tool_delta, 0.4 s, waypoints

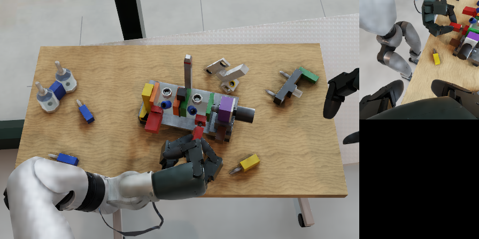R 225 555 275, -59 74 -33, -35 13 93, 41, tips -28 53 125, -26 100 122, -53 37 50. L 11 647 296, 22 18 96, 97 9 -24, 14, tips 16 70 117, 19 91 114, 49 35 46. Camera 803, -3 89 46, 100 3 0

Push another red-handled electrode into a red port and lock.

R500500500500500500505t500501500i500498500m500500500 L495500497497495488486i500500500
